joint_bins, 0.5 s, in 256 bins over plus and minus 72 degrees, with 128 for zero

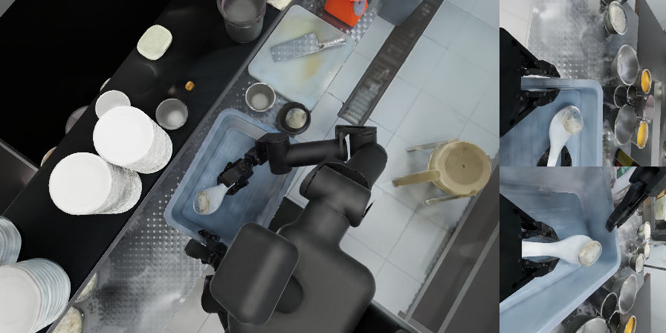R joints 14 -44 26 -121 6 29 42, 279 -106 79, 20 60 -78, 97 -26 5, 45. L joints 34 19 -27 -139 39 44 58, 244 106 117, 58 5 -81, 9 -100 0, 30. Camera 149 -95 1260, 8 -12 -99, -83 -56 0

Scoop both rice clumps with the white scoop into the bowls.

166 111 79 109 106 128 129 0 128 128 128 128 128 128 128 0
